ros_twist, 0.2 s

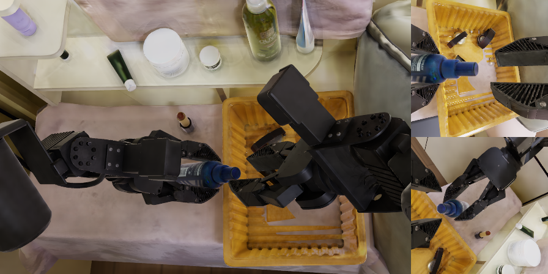R 305 -112 182, 10 68 -73, 82 -47 -33, 41. L 318 -41 104, 9 -58 -81, -99 4 -13, 41. Camera 144 -202 866, 29 21 -93, 6 -98 -20

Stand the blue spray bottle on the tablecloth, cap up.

right_twist: {linear: {x: 0.004, y: 0.026, z: -0.025}, angular: {x: 0.00, y: 0.00, z: 0.00}}
right_gripper: {position: 0.042}
left_twist: {linear: {x: 0.000, y: 0.000, z: 0.000}, angular: {x: 0.00, y: 0.00, z: 0.00}}
left_gripper: {position: 0.027}
